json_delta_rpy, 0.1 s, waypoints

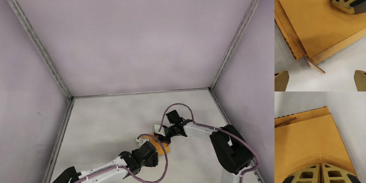R 330 -43 53, 3 73 -68, 100 -3 1, 0. L 227 17 76, 42 -34 -84, -23 -94 26, 77. Camera -41 63 884, 68 -2 -73, -7 -100 -3

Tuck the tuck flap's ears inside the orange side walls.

{"left": {"position": {"x": -0.8, "y": 2.7, "z": -20.0}, "rotation": {"roll": 1.1, "pitch": 1.7, "yaw": -0.2}, "grip": 0.82}}
